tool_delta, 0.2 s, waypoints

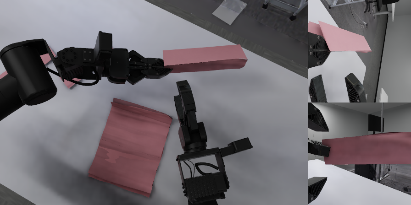R 67 565 139, -19 19 96, 2 98 -19, 88. L 36 559 190, 96 29 4, 6 -4 -100, 1. Camera 748, 0 98 17, 100 0 0

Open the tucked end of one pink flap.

R500507473501493499460 L489501488500504517499
